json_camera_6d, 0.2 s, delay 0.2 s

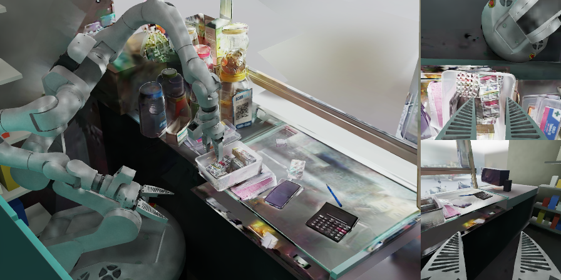R -147 234 1672, 92 36 14, -9 56 -83, 119. L 12 55 1888, 8 71 70, -66 -49 57, 61. Camera 1236, 0 -83 -56
{"right": {"position": [-0.147, 0.234, 1.672], "rotation": [0.373, -0.749, -0.547, -0.092, 0.557, -0.825], "gripper": 0.119}, "left": {"position": [0.012, 0.055, 1.888], "rotation": [-0.748, 0.504, -0.432, -0.659, -0.486, 0.575], "gripper": 0.061}}

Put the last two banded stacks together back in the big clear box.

{"right": {"position": [-0.147, 0.234, 1.672], "rotation": [0.373, -0.749, -0.547, -0.092, 0.557, -0.825], "gripper": 0.119}, "left": {"position": [0.010, 0.034, 1.873], "rotation": [-0.749, 0.501, -0.433, -0.658, -0.488, 0.574], "gripper": 0.062}}
